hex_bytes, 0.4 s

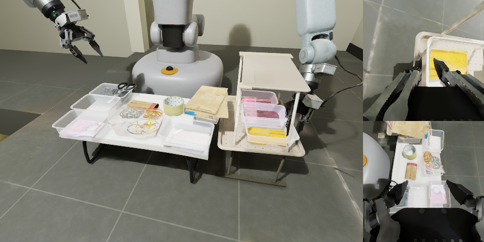R -303 209 668, 55 82 -16, -21 -5 -98, 91. L 395 450 539, -24 85 -47, -97 -20 15, 28. Camera 450, -1 58 81, 100 1 0

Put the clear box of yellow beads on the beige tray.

8008008008008008000067FE8007557F07FD815ACF
